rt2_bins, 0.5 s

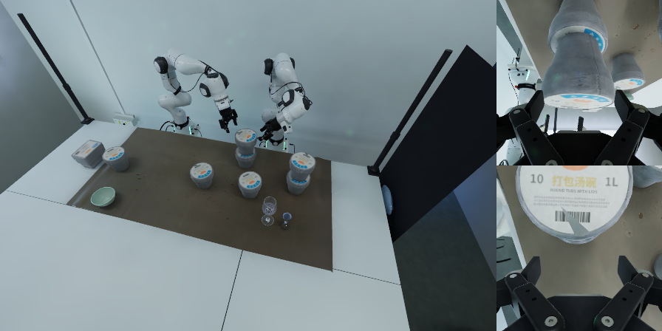R 306 153 285, 10 32 -94, 95 -30 0, 88. L 323 337 282, 7 -69 -72, 99 10 0, 88. Camera 1379 522 1171, -66 -16 -74, -24 97 0

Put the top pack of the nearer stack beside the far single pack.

0 129 141 85 127 130 128 0 126 116 86 118 127 128 0
